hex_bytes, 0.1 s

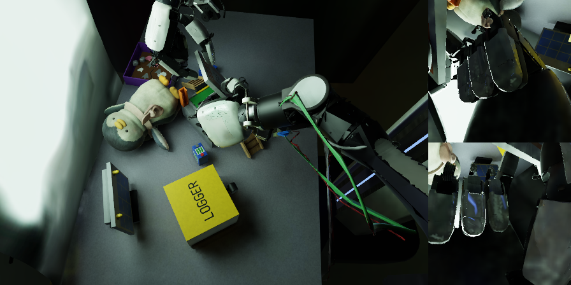R -26 454 415, 59 36 -72, 76 -55 35, 30, tips 41 100 69, 45 45 74, 24 75 5, 38 73 -10, 51 70 -25. L 14 481 373, -34 7 94, -77 54 -33, 8, tips 35 -86 72, 37 -51 74, 22 -73 12, 37 -72 -1, 51 -71 -14. Camera 678, 0 89 46, 100 0 0

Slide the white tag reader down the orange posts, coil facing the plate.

815803818800800800BC9800800800800800800800800800800800800800800800800800800800800800FFF800800800800800800800800800800800800800800800
